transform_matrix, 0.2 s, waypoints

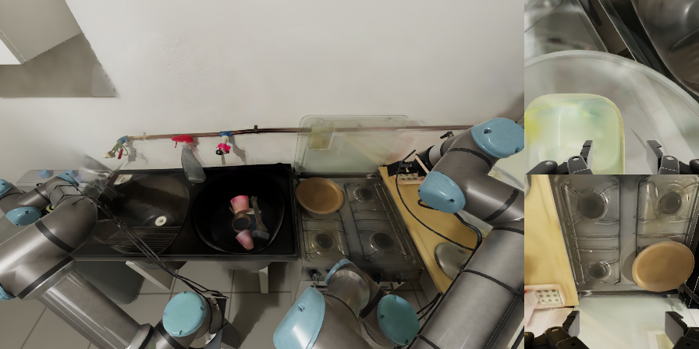R 369 -372 441, 49 -3 -87, 2 100 -2, 87. L 376 1083 92, 15 16 -97, -48 -85 -22, 59. Camera -106 58 970, 66 4 -75, 3 -100 -2
right matrix: -0.872 0.021 0.489 0.369 0.008 1.000 -0.029 -0.372 -0.489 -0.021 -0.872 0.441; gripper: 0.087
left matrix: 0.864 -0.480 0.150 0.376 -0.501 -0.850 0.164 1.083 0.049 -0.217 -0.975 0.092; gripper: 0.059

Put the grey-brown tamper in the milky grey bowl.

left matrix: 0.864 -0.480 0.151 0.375 -0.501 -0.850 0.165 1.084 0.049 -0.218 -0.975 0.114; gripper: 0.060
